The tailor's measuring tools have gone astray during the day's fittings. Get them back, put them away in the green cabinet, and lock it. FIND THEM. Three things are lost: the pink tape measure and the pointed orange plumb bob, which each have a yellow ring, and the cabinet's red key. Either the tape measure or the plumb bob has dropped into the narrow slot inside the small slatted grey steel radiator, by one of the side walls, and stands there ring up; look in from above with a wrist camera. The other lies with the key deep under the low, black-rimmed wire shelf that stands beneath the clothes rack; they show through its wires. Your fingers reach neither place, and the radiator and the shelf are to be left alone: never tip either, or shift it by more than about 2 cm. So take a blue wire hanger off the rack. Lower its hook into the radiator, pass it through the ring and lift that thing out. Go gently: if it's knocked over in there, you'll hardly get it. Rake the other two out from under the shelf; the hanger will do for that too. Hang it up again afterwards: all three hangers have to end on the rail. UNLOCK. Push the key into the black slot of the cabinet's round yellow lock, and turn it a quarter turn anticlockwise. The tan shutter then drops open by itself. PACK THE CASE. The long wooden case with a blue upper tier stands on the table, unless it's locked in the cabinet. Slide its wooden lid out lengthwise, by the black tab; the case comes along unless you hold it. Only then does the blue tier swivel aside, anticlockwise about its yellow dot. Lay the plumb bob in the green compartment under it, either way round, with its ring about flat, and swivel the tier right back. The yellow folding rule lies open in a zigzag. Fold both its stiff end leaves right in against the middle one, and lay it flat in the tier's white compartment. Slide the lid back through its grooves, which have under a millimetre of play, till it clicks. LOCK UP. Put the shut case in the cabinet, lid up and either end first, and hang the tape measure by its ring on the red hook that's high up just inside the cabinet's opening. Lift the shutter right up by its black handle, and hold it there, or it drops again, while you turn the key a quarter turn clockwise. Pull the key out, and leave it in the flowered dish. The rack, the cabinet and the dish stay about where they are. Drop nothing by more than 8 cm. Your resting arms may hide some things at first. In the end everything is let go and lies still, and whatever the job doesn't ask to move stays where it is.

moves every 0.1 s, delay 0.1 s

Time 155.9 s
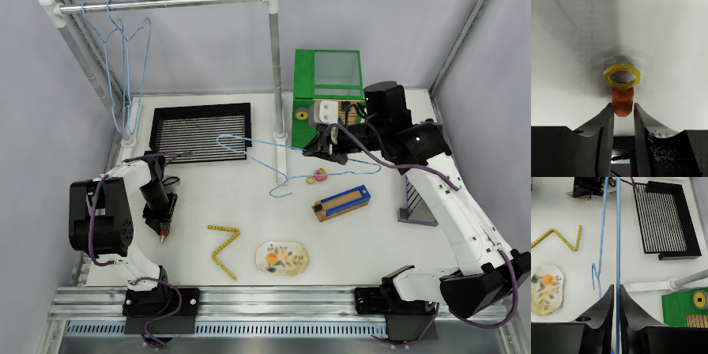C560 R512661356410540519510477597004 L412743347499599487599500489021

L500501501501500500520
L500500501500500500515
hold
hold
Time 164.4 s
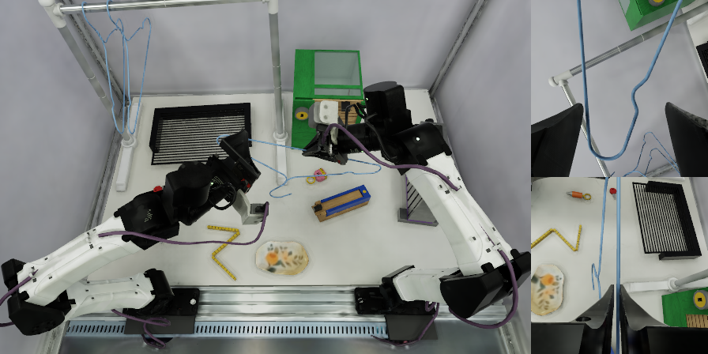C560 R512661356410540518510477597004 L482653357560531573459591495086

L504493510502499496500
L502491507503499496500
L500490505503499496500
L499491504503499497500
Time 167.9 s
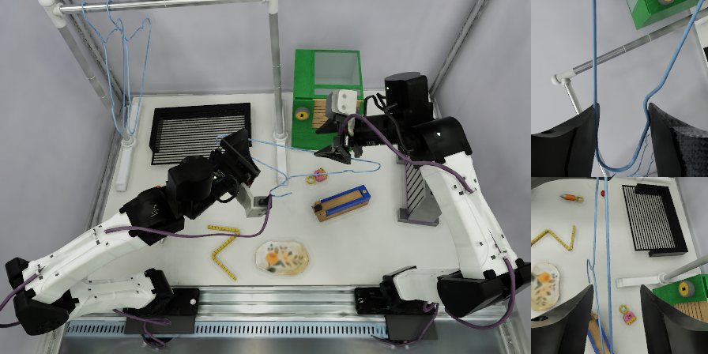C560 R519654357410538523514474596046 L484651360561527574463593497051

R520482507500506502500 L499503498497502496490
R517488517500511505500 L498506497495504493490
R515491528501516509500 L487516497491504487490
R514489535504520512500 L477521497488503482490
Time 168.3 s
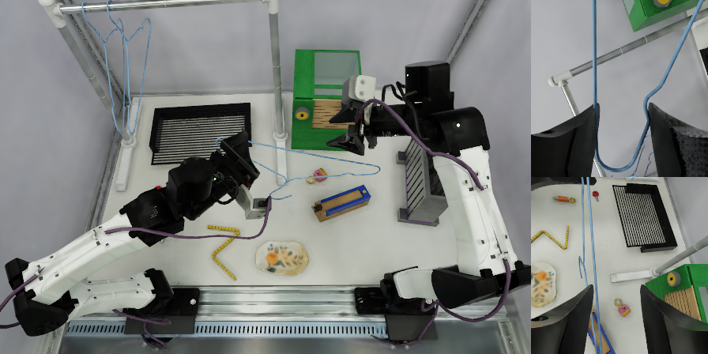C560 R525647360411536529521475594046 L483654359562529573463593494051

R509490527504515510500 L481513498490502483490
R508486528507516512500 L485510497490502481490
R510483531508517514500 L490512497489502479490
R513486531508519518500 L486524498486501478490
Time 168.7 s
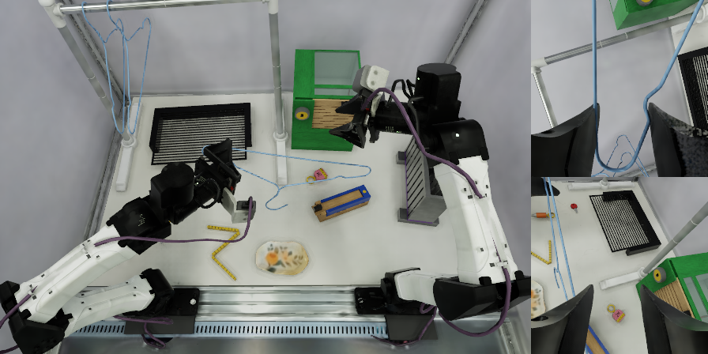C560 R528646365413528540534476591046 L475660359563529572473595485051

R514482530509520520500 L483526497485500477490
R514477523511518523500 L487522495486500476490
R513473517513516524500 L490519494487500475490
R514471509514514526500 L492519493487500475490
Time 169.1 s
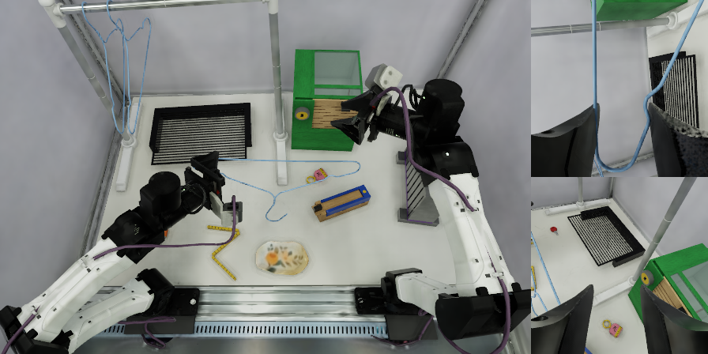C560 R530647372417511555553482583046 L467672359564530570491594468051

R514470503515512527500 L493518494486500475490
R514471494515510529500 L494516494486499475490
R514471488515508529500 L495514494487499475490
R514473479515505530500 L497512493487499476490
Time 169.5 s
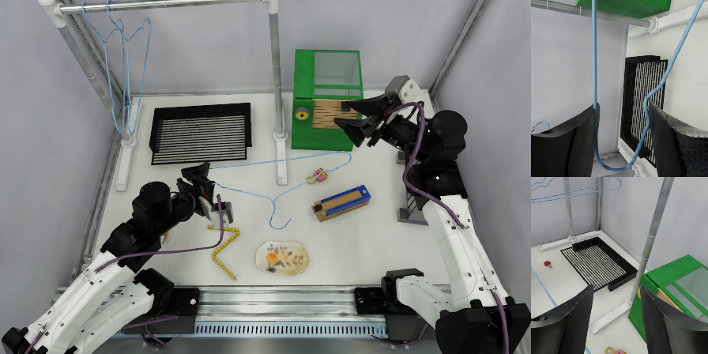C560 R532645372422491561562488577046 L462681358566528570508590456051

R515473473516502530500 L497511494487499476490
R515476465516500530500 L499507495487498476490
R515478460516498530500 L500506495487498476490
R512478469514499523500 L502504495487498476490
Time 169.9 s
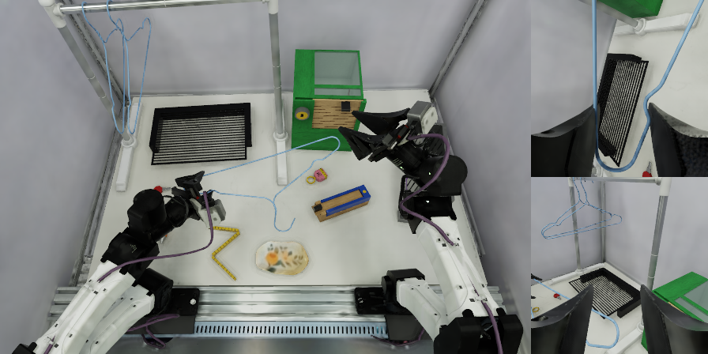C560 R534643364428464559564497577046 L457688357566525570529578444051

R511478481511501517500 L502501496487497475490
R510480493507503511500 L503498497487496475490
R509488501503504508500 L503495497487496476490
R509495505500504507500 L504492498488496476490
